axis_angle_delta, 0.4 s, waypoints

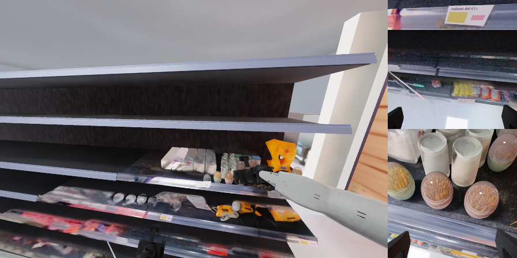R 689 -215 114, 78 7 -62, 9 -100 0, 77. L 597 285 -248, 77 9 -63, -1 -99 -16, 90. Base. Camera 138 60 526, 97 0 -23, 0 -100 0

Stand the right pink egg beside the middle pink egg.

right position: -1.4 2.6 0.8; rotation: 0.01 -0.59 0.81 4.3; gripper: 8.4
left position: 0.0 0.0 0.0; gripper: 8.9
base: 0.0 0.0 0.0
